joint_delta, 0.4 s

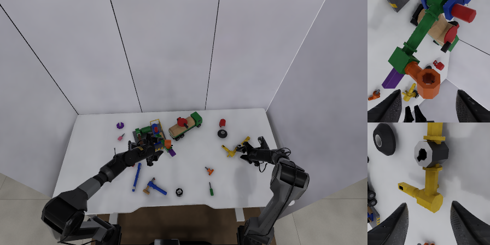R joints -22 112 -55 66 46 -32, 381 -314 70, 43 53 -73, -51 -53 -68, 42. L joints -28 80 -50 -39 15 -69, 339 93 223, 61 -51 -61, 70 -2 71, 56. Camera -105 -28 1071, 56 1 -83, 2 -100 -1

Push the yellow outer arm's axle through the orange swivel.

R469528482523530495501 L500500500500500500501
